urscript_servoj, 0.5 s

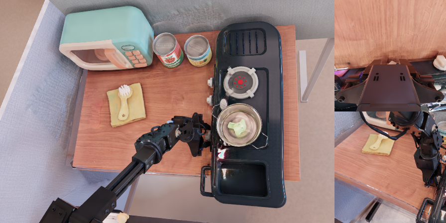R joints -20 12 32 -19 32 -94, 286 -133 29, 14 -25 -96, 99 -1 15, 26. Camera 148 -258 741, 26 29 -92, 8 -96 -28
servoj([-0.3441, 0.2122, 0.5596, -0.3338, 0.5635, -1.6382])
rq_move(124)

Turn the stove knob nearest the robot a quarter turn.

servoj([-0.4354, 0.1477, 0.8209, -0.3322, -0.0051, -1.6022])
rq_move(255)
